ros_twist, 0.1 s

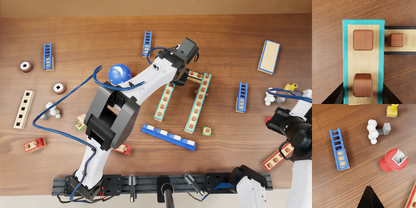R 202 -364 193, 50 -27 -82, -47 -89 1, 0. L 410 -54 54, 31 -11 -95, -36 -93 -1, 31. Camera 61 29 780, 30 -1 -95, -2 -100 0

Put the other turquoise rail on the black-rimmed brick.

right_twist: {linear: {x: 0.000, y: 0.000, z: 0.000}, angular: {x: 0.00, y: 0.00, z: 0.00}}
right_gripper: {position: 0.000}
left_twist: {linear: {x: 0.010, y: 0.012, z: -0.012}, angular: {x: 0.01, y: 0.05, z: 0.06}}
left_gripper: {position: 0.000}
